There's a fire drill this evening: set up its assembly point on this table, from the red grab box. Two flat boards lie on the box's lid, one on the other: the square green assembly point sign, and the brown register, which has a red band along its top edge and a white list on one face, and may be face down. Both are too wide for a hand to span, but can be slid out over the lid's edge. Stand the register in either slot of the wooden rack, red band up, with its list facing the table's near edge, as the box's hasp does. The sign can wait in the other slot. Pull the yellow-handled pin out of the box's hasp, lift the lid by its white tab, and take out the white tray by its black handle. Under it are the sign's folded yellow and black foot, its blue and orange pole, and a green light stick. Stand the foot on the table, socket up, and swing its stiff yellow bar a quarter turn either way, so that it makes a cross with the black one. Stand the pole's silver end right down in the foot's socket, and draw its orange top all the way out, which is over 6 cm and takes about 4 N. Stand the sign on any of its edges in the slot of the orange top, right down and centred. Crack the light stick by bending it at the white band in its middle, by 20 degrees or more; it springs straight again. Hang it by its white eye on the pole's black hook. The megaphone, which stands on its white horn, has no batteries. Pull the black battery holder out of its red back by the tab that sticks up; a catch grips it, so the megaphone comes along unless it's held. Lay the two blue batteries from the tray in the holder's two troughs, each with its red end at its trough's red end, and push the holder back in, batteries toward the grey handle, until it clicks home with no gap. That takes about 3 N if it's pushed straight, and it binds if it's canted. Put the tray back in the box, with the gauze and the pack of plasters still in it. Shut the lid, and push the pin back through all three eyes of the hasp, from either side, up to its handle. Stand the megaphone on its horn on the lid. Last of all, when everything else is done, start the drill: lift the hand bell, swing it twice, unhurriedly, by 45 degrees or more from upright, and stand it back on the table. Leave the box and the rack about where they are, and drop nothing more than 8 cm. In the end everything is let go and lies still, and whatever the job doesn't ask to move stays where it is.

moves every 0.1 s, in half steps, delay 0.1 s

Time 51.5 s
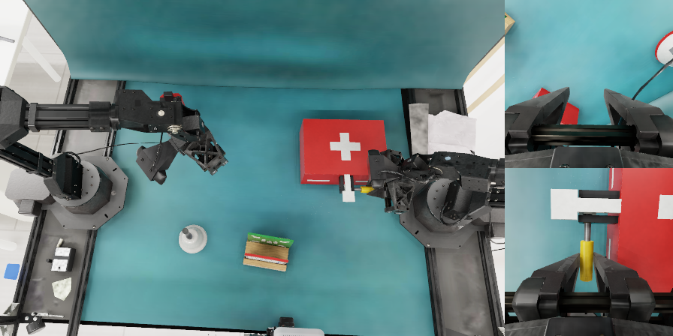C570 R577729321459591500501501600015 L476698334517598508437505577040

R492492505 L529508512500484496460
R492488507 L557514516497470490460
R483490513 L598518519491454481475
R475492518500500502490 L620520522486444475500
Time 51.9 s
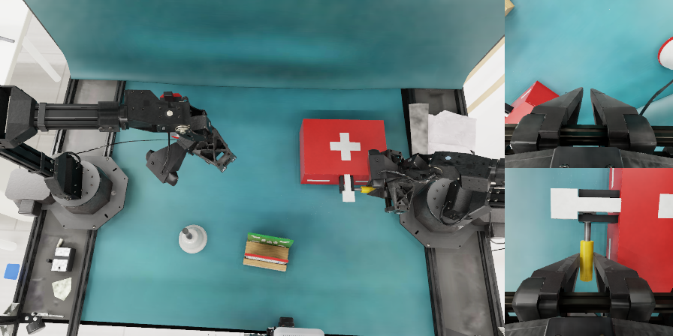C570 R577729321459591499500501600015 L483700336519598509424509565000

R469492522 L632520523482438469500
R466490522 L634522521480438467500
R465490520502498504490 L636518520478440466500
R463490521 L636518522477442464500
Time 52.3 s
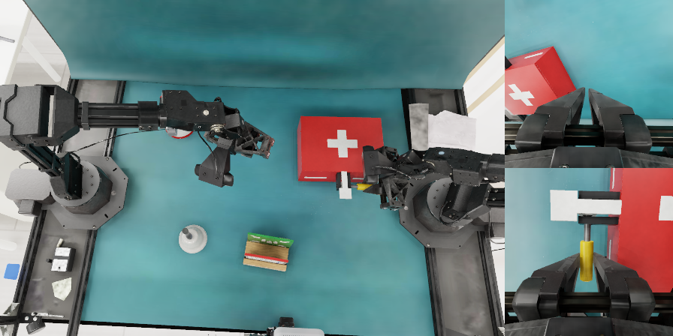C570 R574729323460592498501502600015 L506705340533594508409529528000

R463490521502496504490 L636516522473442462500
R465490520502496504490 L634516523471442462500
R465490519502496504490 L595526517480460471500
R465492519502496504490 L559532512488478479500
